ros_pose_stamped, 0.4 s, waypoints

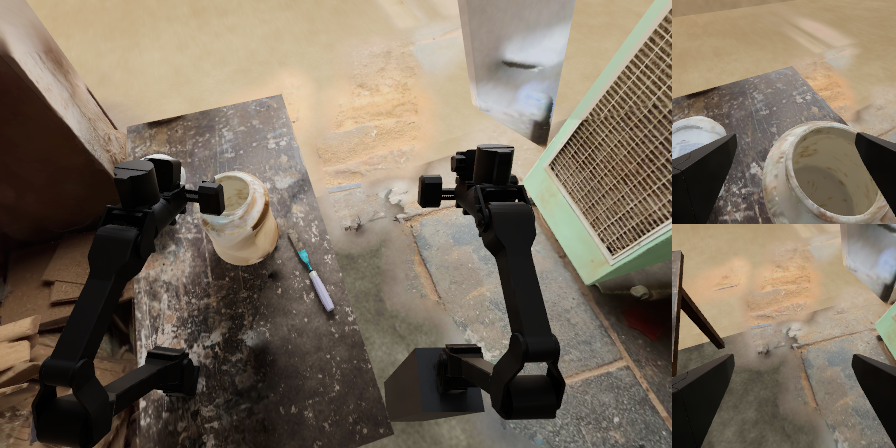R 355 -301 281, 76 1 -65, 1 -100 -1, 86. L 357 254 298, 87 -13 -48, -15 -99 -1, 85. Camera -112 -43 943, 49 0 -87, -1 -100 0
right_pose: {position: {x: 0.3553, y: -0.3014, z: 0.2812}, orientation: {x: -0.907, y: -0.004, z: -0.420, w: 0.005}}
right_gripper: {position: 0.0860}
left_pose: {position: {x: 0.3574, y: 0.2539, z: 0.2976}, orientation: {x: 0.858, y: -0.066, z: 0.508, w: 0.034}}
left_gripper: {position: 0.0853}

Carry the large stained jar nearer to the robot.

finished: true
